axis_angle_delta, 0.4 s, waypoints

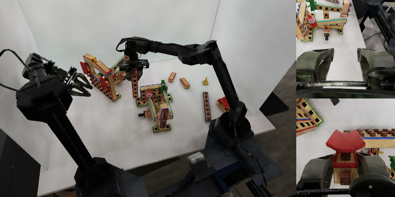R 436 5 192, 0 3 -100, -21 -98 -3, 31. L 319 236 313, -36 -68 -63, -93 29 22, 44. Camera -220 190 828, 60 -24 -76, -38 -92 -1

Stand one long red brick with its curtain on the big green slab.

right position: -0.2 -0.7 -1.2; rotation: -0.88 0.31 0.36 1.5; gripper: 0.0
left position: 0.7 -0.1 0.0; rotation: -0.44 0.84 -0.33 1.6; gripper: 4.4
